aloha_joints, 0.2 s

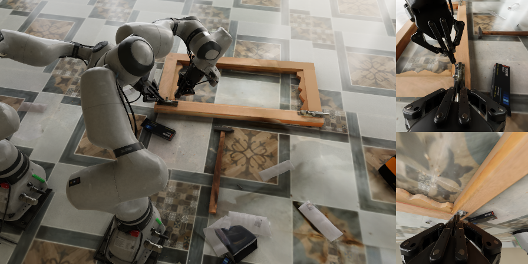R joints -147 -61 129 -86 63 83 14, 572 -160 66, -41 47 -78, -75 -66 0, 5. L joints -132 -80 114 -120 83 152 15, 533 -88 50, 12 -58 -81, -98 -21 0, 12. Camera -235 -535 1073, 53 18 -83, 33 -95 0
[-2.297, -1.396, 1.997, -2.092, 1.457, 2.644, 0.257, 0.13, -2.559, -1.056, 2.249, -1.497, 1.100, 1.446, 0.252, 0.06]

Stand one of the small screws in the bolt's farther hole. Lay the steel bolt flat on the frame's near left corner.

[-2.299, -1.385, 1.999, -2.093, 1.464, 2.640, 0.229, 0.00, -2.549, -1.082, 2.225, -1.481, 1.113, 1.423, 0.239, 0.00]
